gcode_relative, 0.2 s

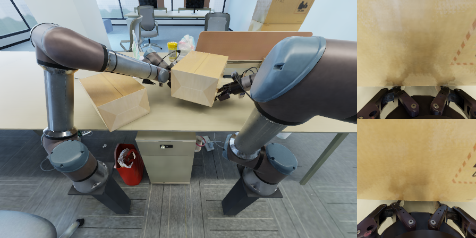R 425 -234 46, 31 73 -60, 92 -39 0, 87. L 500 -45 42, -30 -72 -63, -92 39 0, 88. Camera -278 -18 514, 72 1 -69, 1 -100 0

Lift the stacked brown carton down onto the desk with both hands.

T1 G91 G1 X-0.7 Y-5.0 Z-8.1 A-0.7 B0.6 C-0.3 S87.6
T2 G91 G1 X0.0 Y-4.8 Z-8.8
